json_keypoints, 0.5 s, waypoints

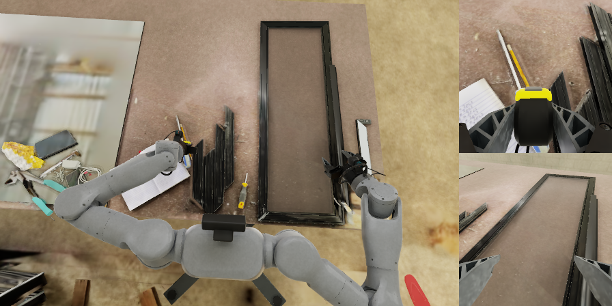R 349 -394 208, 75 33 -57, 39 -92 -3, 82. L 389 200 98, 44 -4 -90, -6 -100 1, 36. Camera 35 -16 1202, 29 2 -96, 6 -100 0
{"right": {"points": [259.1, -434.4, 276.2, 329.3, -347.4, 209.1, 369.0, -441.4, 206.4]}, "left": {"points": [336.0, 204.5, 206.1, 387.2, 172.0, 98.9, 390.5, 227.9, 98.1]}}

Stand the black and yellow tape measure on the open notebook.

{"left": {"points": [271.2, 313.8, 178.5, 324.9, 303.6, 71.2, 324.7, 323.6, 71.1]}}
